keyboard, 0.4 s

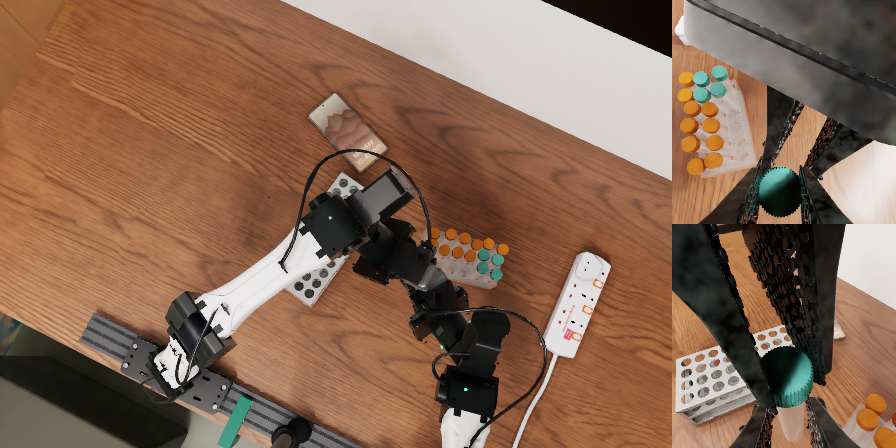R 124 1237 135, -51 37 77, 84 1 55, 16. L 120 1199 140, 59 73 -34, -48 -3 -88, 21. Camera 1470, 0 98 18, 100 0 0

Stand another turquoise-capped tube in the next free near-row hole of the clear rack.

R> d2 w1 x9 L> d1 f1 s1 x5
